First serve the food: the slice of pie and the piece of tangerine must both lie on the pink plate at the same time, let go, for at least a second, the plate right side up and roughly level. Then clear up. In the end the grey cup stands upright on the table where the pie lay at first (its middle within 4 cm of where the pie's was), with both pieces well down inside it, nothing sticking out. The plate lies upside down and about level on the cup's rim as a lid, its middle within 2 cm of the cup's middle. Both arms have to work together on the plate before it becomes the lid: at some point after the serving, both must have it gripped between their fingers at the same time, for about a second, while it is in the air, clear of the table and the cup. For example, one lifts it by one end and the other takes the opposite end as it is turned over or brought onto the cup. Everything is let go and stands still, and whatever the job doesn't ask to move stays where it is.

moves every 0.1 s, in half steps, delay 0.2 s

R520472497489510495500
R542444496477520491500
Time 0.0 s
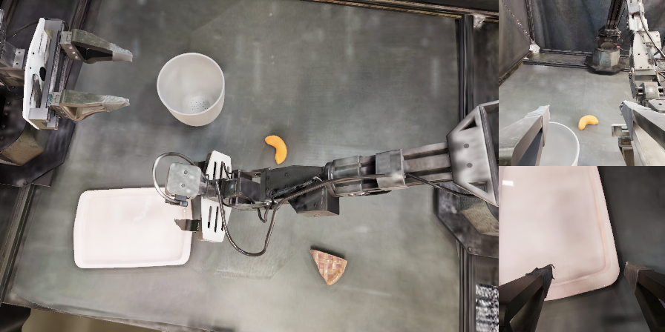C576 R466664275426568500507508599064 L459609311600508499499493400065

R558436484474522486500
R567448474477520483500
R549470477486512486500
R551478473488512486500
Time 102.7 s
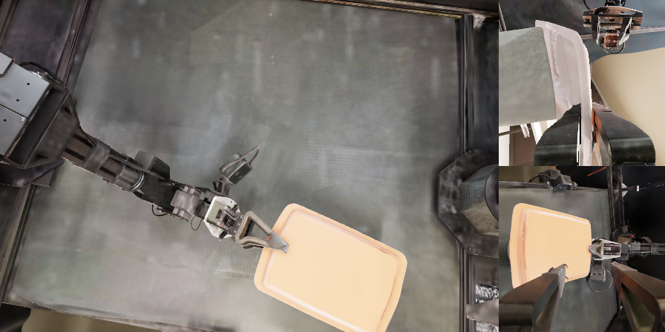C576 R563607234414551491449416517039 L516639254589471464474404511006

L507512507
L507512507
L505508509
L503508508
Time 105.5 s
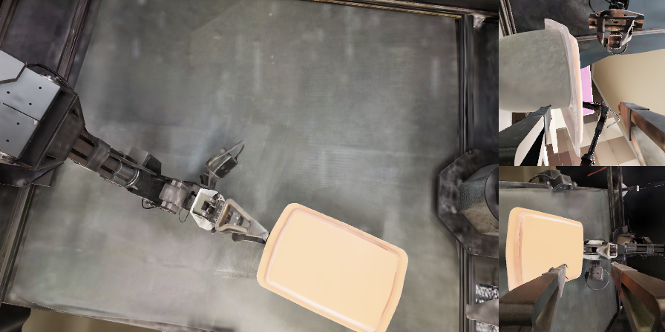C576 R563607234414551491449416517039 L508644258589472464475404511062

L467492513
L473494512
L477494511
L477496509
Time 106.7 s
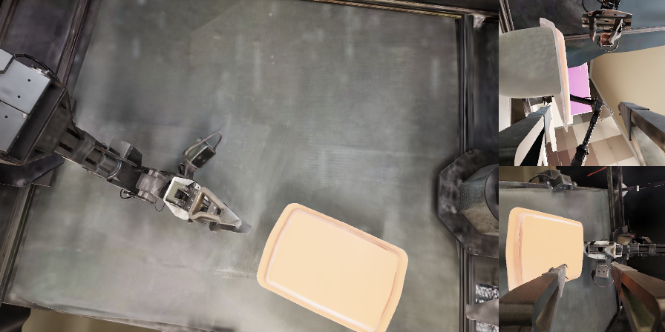C576 R563607234414551491449416517039 L499643262589472464474404511062

L496498503
hold
hold
hold
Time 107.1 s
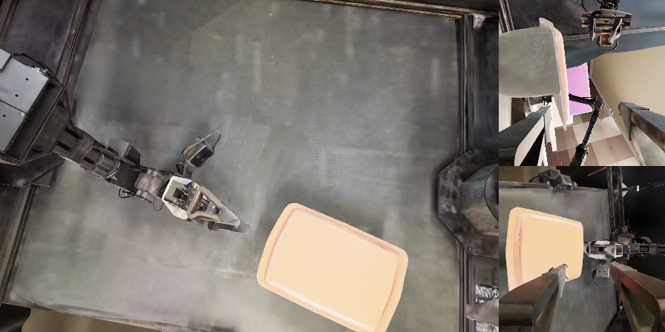C576 R563607234414551491449416517039 L499643263589472464474404511062

hold
L483456506
L468412515
L473428510
L486470504
hold
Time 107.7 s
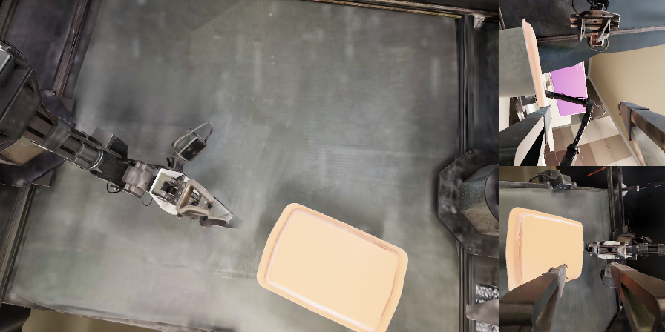C576 R563607234414551491449416517039 L495632264589470464473405512062

L500504498
L500506498
L500504498
L500504498
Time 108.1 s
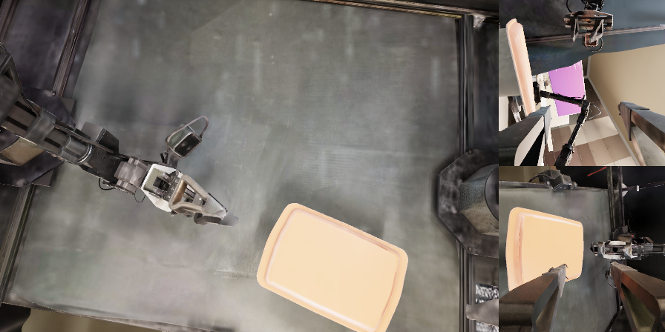C576 R563607234414551491449416517039 L494631265589471464473404512062

L500504498
hold
hold
hold
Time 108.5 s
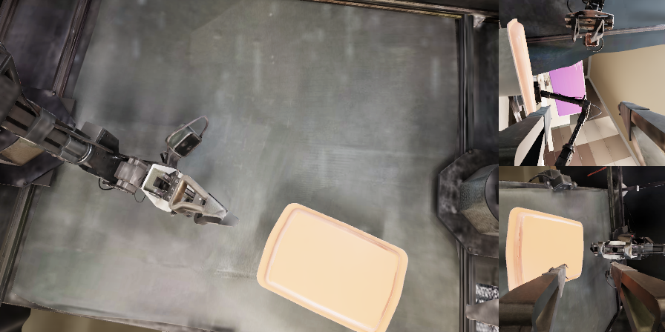C576 R563607234414551491449416517039 L494632265589471464474404511062

hold
hold
hold
hold
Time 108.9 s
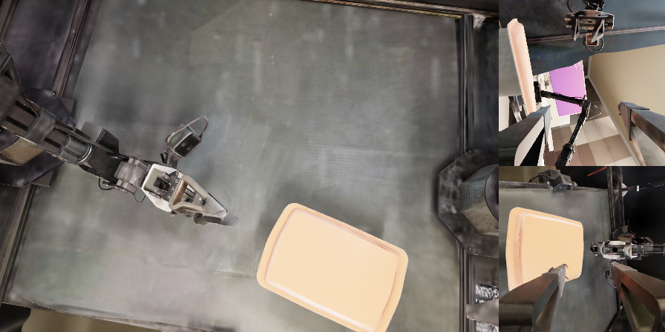C576 R563607234414551491449416517039 L494632265589471464474404511062

hold
hold
hold
hold
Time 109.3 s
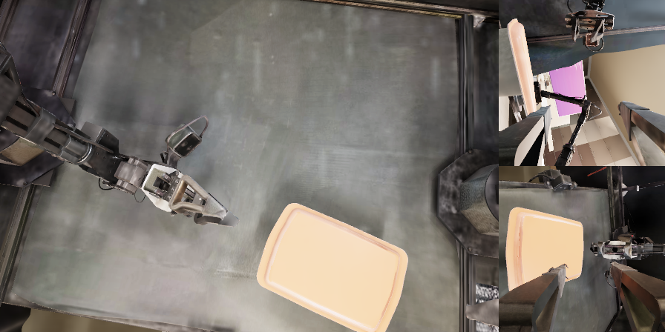C576 R563607234414551491449416517039 L494632265589471464474404511062

hold
hold
hold
hold
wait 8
done
